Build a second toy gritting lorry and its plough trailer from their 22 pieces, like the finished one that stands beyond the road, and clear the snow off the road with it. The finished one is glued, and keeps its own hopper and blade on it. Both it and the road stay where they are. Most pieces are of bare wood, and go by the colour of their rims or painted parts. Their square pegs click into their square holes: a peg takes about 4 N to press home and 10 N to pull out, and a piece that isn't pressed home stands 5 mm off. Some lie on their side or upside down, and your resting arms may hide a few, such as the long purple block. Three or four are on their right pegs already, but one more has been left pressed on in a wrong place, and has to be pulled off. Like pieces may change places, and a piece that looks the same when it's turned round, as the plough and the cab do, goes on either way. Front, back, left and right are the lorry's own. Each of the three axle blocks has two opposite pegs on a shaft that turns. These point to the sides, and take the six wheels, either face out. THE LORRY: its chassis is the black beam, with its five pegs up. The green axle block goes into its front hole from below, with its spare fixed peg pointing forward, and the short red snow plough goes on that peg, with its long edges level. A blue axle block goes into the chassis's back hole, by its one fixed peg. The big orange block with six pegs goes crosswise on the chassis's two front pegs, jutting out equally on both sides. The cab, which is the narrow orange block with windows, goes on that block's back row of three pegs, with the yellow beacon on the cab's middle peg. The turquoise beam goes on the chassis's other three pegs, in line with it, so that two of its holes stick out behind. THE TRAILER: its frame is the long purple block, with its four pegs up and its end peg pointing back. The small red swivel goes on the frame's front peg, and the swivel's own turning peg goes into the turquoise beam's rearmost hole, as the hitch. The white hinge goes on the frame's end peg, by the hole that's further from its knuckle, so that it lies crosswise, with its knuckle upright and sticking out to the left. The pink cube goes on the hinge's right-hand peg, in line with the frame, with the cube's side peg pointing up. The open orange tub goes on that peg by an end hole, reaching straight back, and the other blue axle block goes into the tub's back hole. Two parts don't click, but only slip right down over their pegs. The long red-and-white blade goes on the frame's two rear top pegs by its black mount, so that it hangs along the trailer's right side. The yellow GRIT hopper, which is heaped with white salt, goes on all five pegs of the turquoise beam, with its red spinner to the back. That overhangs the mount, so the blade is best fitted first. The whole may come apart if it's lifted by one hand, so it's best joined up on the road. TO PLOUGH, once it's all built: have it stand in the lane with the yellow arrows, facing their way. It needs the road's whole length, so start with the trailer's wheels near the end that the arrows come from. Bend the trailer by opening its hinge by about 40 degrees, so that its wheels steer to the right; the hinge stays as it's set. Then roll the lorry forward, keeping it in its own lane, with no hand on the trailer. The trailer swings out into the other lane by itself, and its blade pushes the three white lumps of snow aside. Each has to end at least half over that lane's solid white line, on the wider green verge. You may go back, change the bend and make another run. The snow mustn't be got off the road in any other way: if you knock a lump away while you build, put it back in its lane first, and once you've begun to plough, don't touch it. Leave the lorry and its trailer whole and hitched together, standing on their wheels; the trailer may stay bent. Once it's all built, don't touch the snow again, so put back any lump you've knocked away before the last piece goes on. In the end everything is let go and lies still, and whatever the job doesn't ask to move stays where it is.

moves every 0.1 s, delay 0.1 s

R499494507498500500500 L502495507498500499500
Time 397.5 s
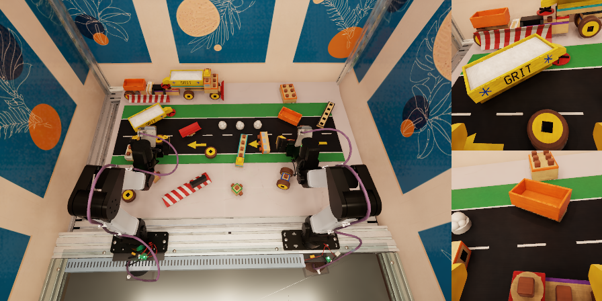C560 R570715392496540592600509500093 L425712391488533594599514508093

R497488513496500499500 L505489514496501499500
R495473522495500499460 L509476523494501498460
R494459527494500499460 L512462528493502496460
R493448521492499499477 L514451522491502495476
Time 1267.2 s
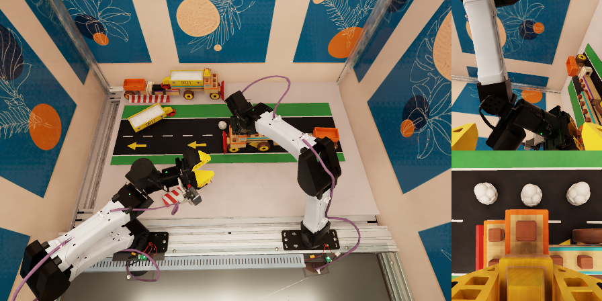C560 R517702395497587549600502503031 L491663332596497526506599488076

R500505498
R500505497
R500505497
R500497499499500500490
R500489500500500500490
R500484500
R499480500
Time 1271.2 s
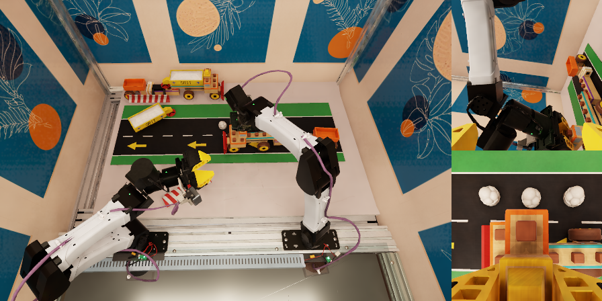C560 R516697395498587548600501503031 L491663332596497526506599488076

R500508496
R500510497
R500509497
R500506497
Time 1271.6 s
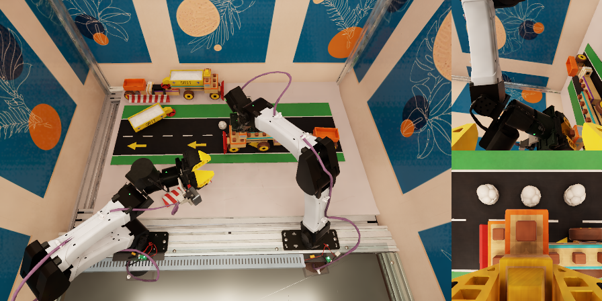C560 R517699395498588548600501503031 L491663332596497526506599488076

R499504498
R500504497
R500503497
R500503497
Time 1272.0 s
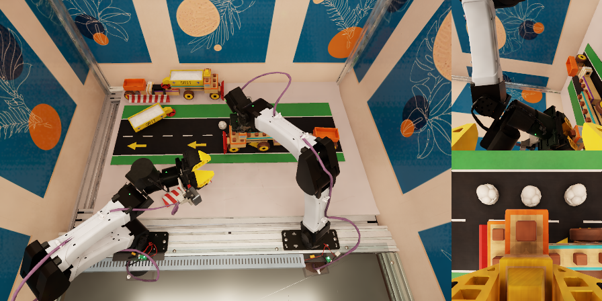C560 R516699395498588548600501503031 L491663332596497526506599488076

R500504497
R500503497
R500503497
R500503497
R500504497
R500504497
R500502497
R500501497
R500500498
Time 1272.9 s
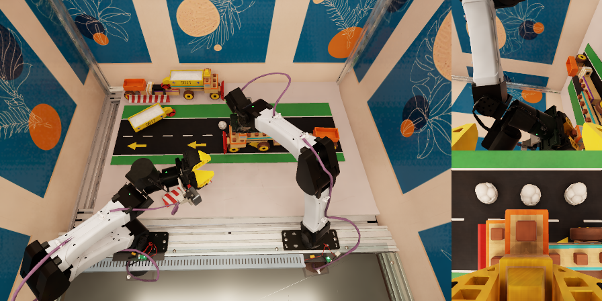C560 R517700395498588548600501503031 L491663332596497526506599488076

R500500498
R500500498
R500500498
R500500498
R500500497
R500500497
R500499498
R499497498
R499497498
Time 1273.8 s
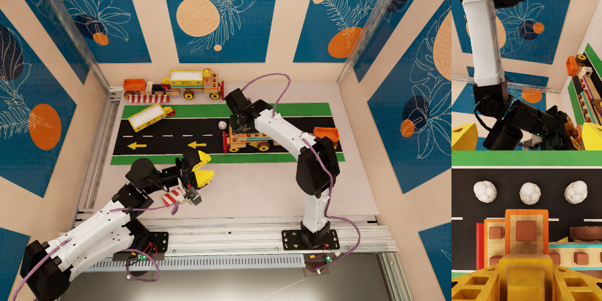C560 R517701394498588548600501503031 L491663332596497526506599488076

R499497498
R499500498
R498502498
R498501498
R498499498
R498498499
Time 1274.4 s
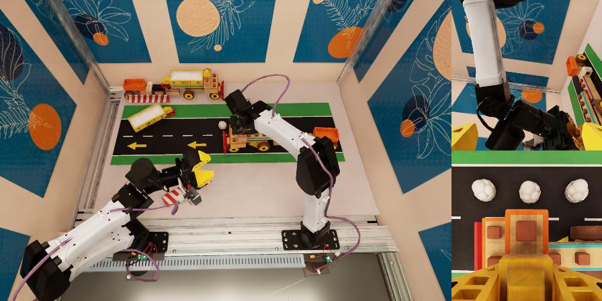C560 R517702394498588548600501503031 L491663332596497526506599488076

R499498498
R499497498
R499497498
R499497498
R499497498
R499497498
R499497498
R499497498
R499497498
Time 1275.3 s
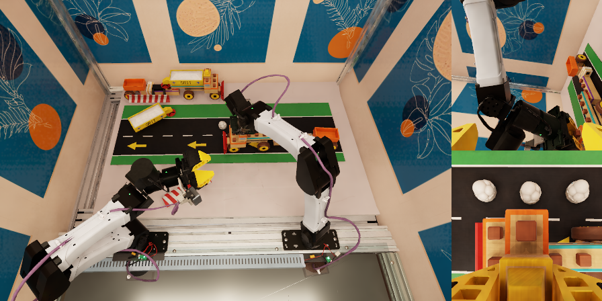C560 R516702394498588548600501503031 L491663332596497526506599488076

R499497498
R500497499
R500496499
R500496500
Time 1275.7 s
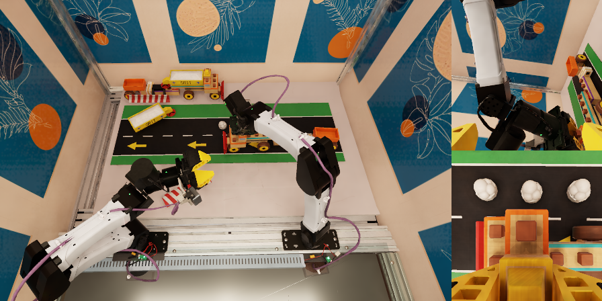C560 R516702394498588548600501503031 L491663332596497526506599488076

R500496500
R500497500
R500497500
R500497500
R500497500
R500497500
R500497500
R500497500
R500498500
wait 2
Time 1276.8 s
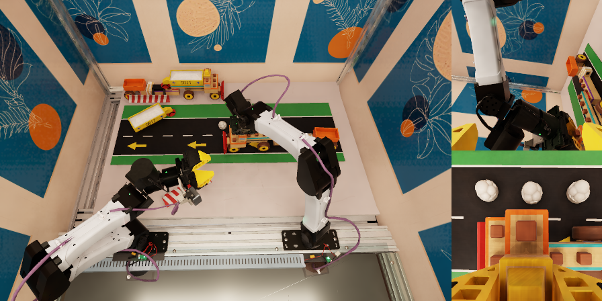C560 R516701394497588548600501503031 L491663332596497526506599488076

hold
R500502500
R500504500
R500505500
R500505500
R500505500
R500505500
R500505500
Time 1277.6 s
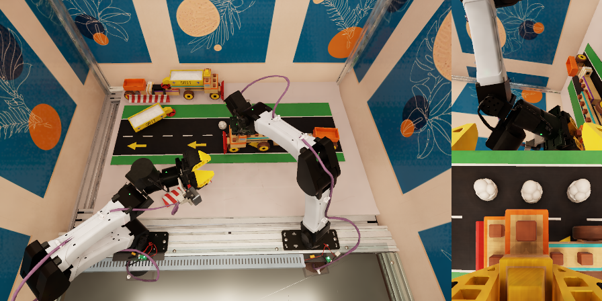C560 R516702394497588548600501503031 L491663332596497526506599488076

R500504500
R500504500
R500503500
R500504500
R500503500
R500503500
R500504500
R500503500
R500504500
R500504500
R500504500
R500504500
R500503500
R500503500
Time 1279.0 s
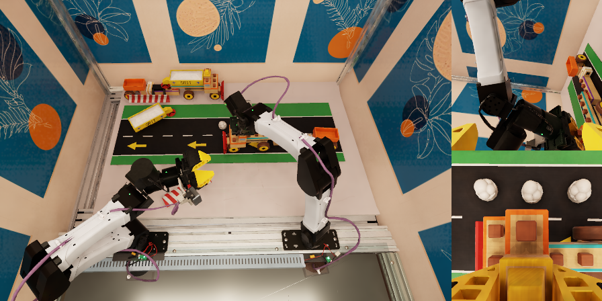C560 R516703394497587548600501503031 L491663332596497526506599488076

R500503500
R500502500
R500502500
R500502500
R500502500
R500502500
R500502500
R500502500
R500502500
R500502500
R500509498498499499490
R501515496497499498490
R503521492494499497490
R505525488492499496490
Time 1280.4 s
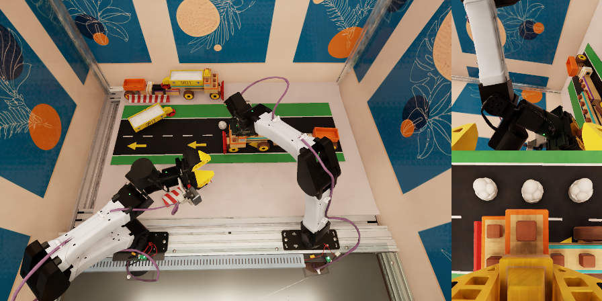C560 R516704394497587549600502504031 L491663332596497526506599488076

R507531484489499494490
R510536481486499492490
R512541477484499491490
R514546474482499490490
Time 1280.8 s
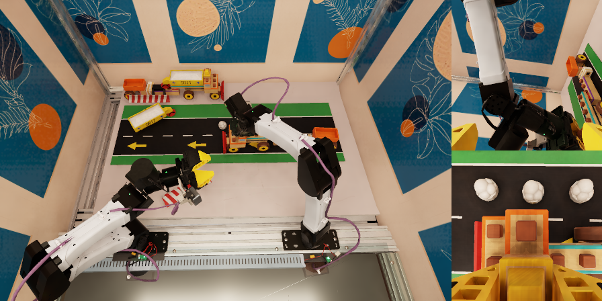C560 R516704394496587549600502504031 L491663332596497526506599488076

R512545475482499489490
R512544476483499489490
R512544475484498489490
R512544475484498489490
R513544475483499490490
R514544476482499490490
R515544476481499491490
R516544476480500492490
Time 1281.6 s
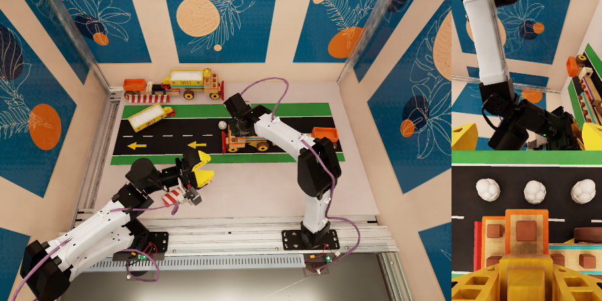C560 R515704394496587550600502504031 L491663332596497526506599488076

R516544476481499492490
R515544474482499492490
R514545473482499492490
R515545473483499491490
R515544474482499490490
R515544476481499489490
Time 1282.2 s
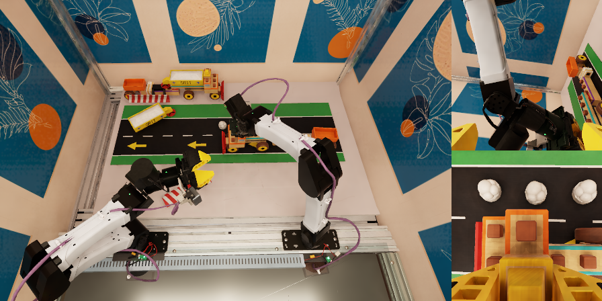C560 R515704394495586551600503504031 L491663332596497526506599488076

R515543477480499488490
R514543477479499487490
R515544476480499488490
R516544475482499489490
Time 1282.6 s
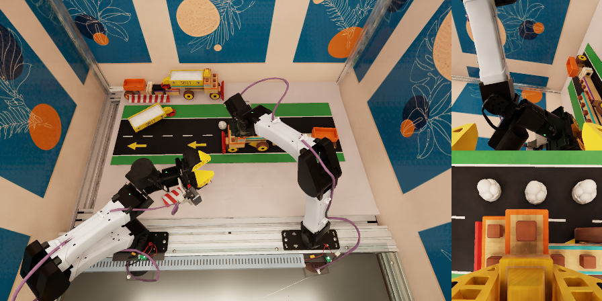C560 R515704394496587549600502504031 L491663332596497526506599488076

R516546474482499490490
R517548473481499489490
R517547473481499489490
R517547473481499489490
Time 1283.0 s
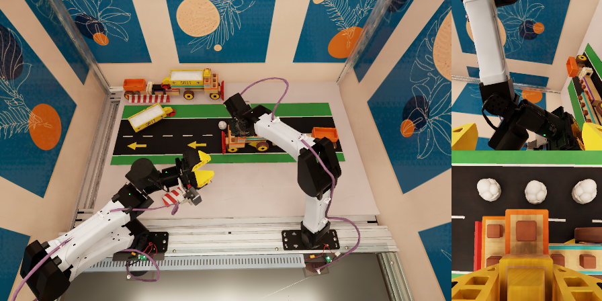C560 R515704394496587550600502504031 L491663332596497526506599488076

R512533483487500492490
R508519492493500495490
R505511497496501497490
R503503502499501498490
R504504501
R503505500
R503505500
R503505500
R503505500
R503505500
R503505500
R503505500
R503505500
R503505500
R502504500
R502505500
R501504499
R501504499
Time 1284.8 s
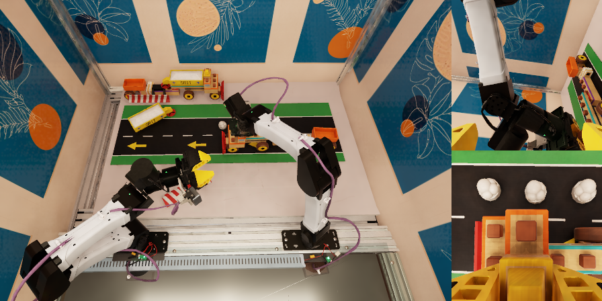C560 R515704394496587549600502504031 L491663332596497526506599488076

R501504499
R501504499
R501504499
R501504499
R502504500
R502504500
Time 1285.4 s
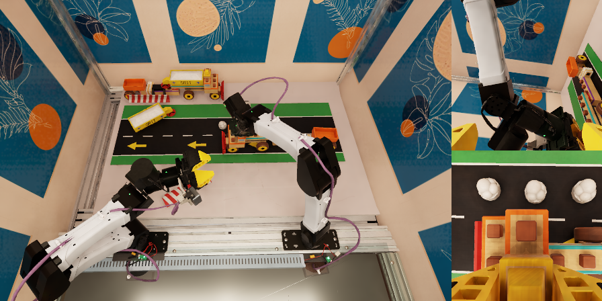C560 R515704394496587549600502504031 L491663332596497526506599488076

R501504499
R501504499
R501504499
R502504499
R501504499
R501508498498500498490
R501512496496500497490
R503518492494500496490
R506525489491500495490
R508531485489500494490
R509536482487500493490
